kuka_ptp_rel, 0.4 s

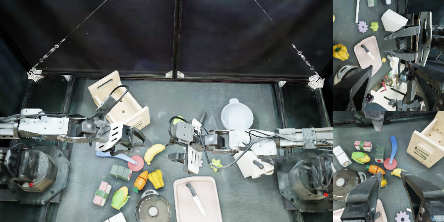R joints -5 -5 27 -4 13 6, 39 21 211, 8 81 -59, 99 -11 -2, 30. L joints 5 -29 39 -2 24 -82, 27 91 266, 5 -82 -57, -4 -58 82, 58. Camera -238 18 1021, 45 1 -89, 3 -100 0

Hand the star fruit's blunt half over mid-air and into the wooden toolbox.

R: PTP_REL {A1 4.37, A2 -0.45, A3 1.89, A4 -31.45, A5 5.69, A6 42.90}
R: GRIP(58.4)
